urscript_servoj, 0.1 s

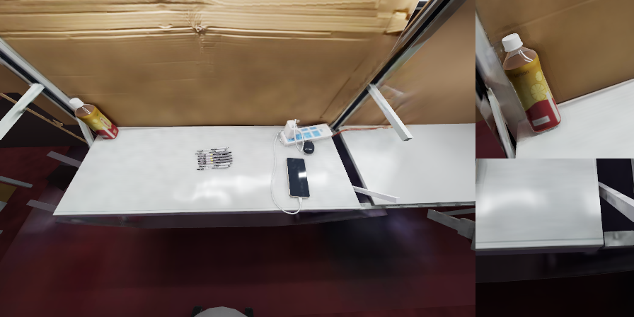R joints 140 -75 -62 -115 14 123 -5, 642 -455 292, 58 1 -81, 2 -100 0, 84. L joints 80 95 -86 -117 32 34 -15, 636 444 275, 100 -1 -9, -4 -94 -33, 84. Base. Camera 596 -60 558, 48 0 -88, 3 -100 1
servoj([2.4431, -1.3126, -1.0735, -2.0146, 0.2503, 2.1487, -0.0800]) # right
rq_move(1) # right
servoj([1.3920, 1.6561, -1.5051, -2.0376, 0.5618, 0.5891, -0.2580]) # left
rq_move(1) # left
set_base([0.000, 0.000, 0.0000])

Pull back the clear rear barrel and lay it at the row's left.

set_base([0.010, 0.000, 0.0000])
